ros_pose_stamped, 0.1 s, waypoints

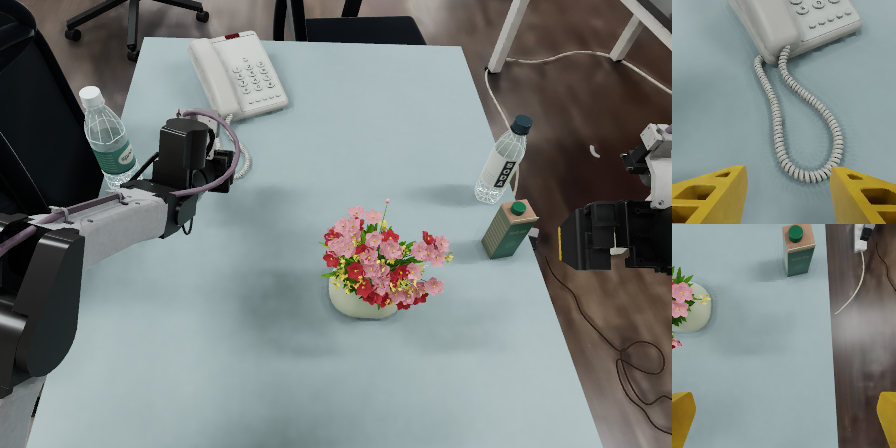R 275 -362 323, 47 -2 -88, -4 -100 0, 94. L 625 131 91, 87 -10 -49, -12 -99 0, 40. Camera 5 -8 737, 59 -10 -81, -6 -100 7
right_pose: {position: {x: 0.2751, y: -0.3615, z: 0.3232}, orientation: {x: 0.970, y: -0.020, z: 0.243, w: 0.005}}
right_gripper: {position: 0.0940}
left_pose: {position: {x: 0.6254, y: 0.1305, z: 0.0906}, orientation: {x: 0.861, y: -0.051, z: 0.505, w: 0.029}}
left_gripper: {position: 0.0405}

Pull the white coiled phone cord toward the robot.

right_pose: {position: {x: 0.2751, y: -0.3615, z: 0.3233}, orientation: {x: 0.970, y: -0.020, z: 0.243, w: 0.005}}
left_pose: {position: {x: 0.6453, y: 0.1292, z: 0.0705}, orientation: {x: 0.863, y: -0.051, z: 0.502, w: 0.027}}
left_gripper: {position: 0.0404}
